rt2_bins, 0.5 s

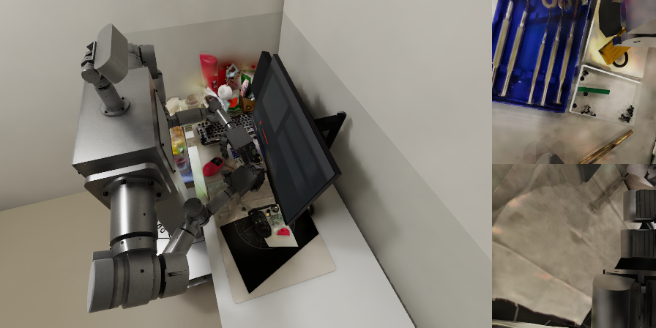R 348 -17 46, 23 16 -96, -97 2 -23, 30, tips -62 -71 134, -65 -107 130, -41 -124 129, -6 -90 64. L 331 123 31, -28 -2 -96, 68 -71 -18, 100, tips -60 61 142, -82 170 130, -62 200 127, -11 105 33. Camera 181 -537 973, 16 55 -82, 96 -28 0

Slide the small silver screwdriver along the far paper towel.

0 128 128 128 128 128 128 191 128 128 128 128 128 128 128 128 128 128 128 128 128 131 128 129 128 125 59 128 128 128 128 128 128 127 129 128 128 128 128
